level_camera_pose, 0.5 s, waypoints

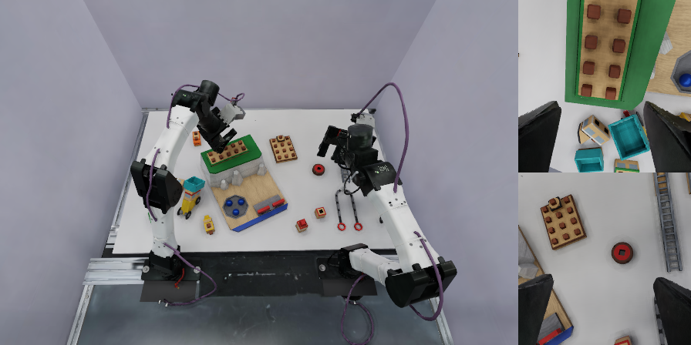R 260 679 497, 1 50 86, 97 19 -13, 90. L -147 749 575, 30 92 25, 57 3 -82, 77. Camera 950, 1 86 51, 100 -1 0
R565670374501550586597519487090 L463687394530592525557503418077

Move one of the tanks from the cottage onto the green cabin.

L437689380507596527595502470076
